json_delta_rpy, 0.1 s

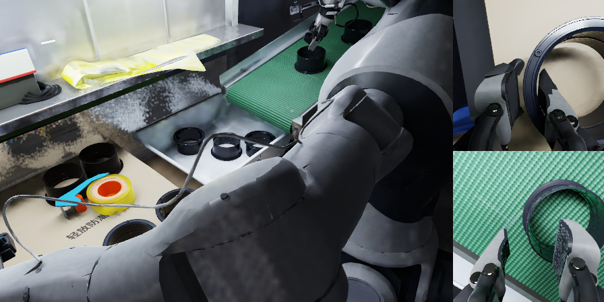R 376 -420 377, 34 5 -94, 53 -84 15, 43. L 355 626 198, 62 -19 -76, -21 -98 7, 12. Camera -95 656 746, 50 -63 -59, -78 -62 0

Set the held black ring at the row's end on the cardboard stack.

{"right": {"position": {"x": -0.6, "y": -2.7, "z": -0.7}, "rotation": {"roll": -0.1, "pitch": 0.0, "yaw": -0.2}, "grip": 0.37}, "left": {"position": {"x": -0.1, "y": -0.4, "z": -1.8}, "grip": 0.00}}
